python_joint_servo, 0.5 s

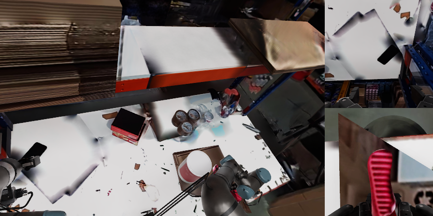R joints -166 -114 -100 -55 90 -72, 19 -794 72, 0 0 -100, 7 100 0, 39. L joints 72 -127 111 -104 -81 -15, 377 246 441, 51 1 -86, 0 100 1, 88. Camera 46 17 1204, 46 -40 -79, -36 -90 25
right.servo_j([-2.890, -1.998, -1.747, -0.968, 1.570, -1.250])
right.gripper.move(0.039)
left.servo_j([1.262, -2.210, 1.934, -1.808, -1.408, -0.261])
left.gripper.move(0.088)

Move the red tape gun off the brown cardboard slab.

right.servo_j([-2.891, -1.991, -1.743, -0.971, 1.571, -1.250])
right.gripper.move(0.000)
